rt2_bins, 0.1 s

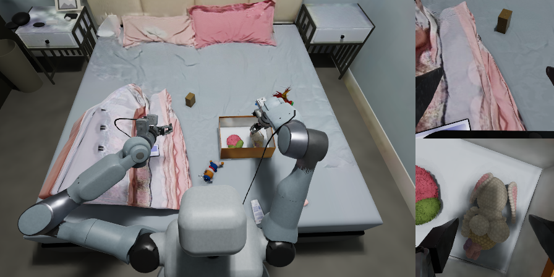R 592 -286 108, 25 1 -97, 34 -94 8, 76. L 543 215 288, 81 -12 -57, -13 -99 2, 101. Camera -92 5 1153, 53 -1 -85, -4 -100 -2

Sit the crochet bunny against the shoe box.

0 131 129 117 132 128 127 63 128 128 128 128 128 128 0
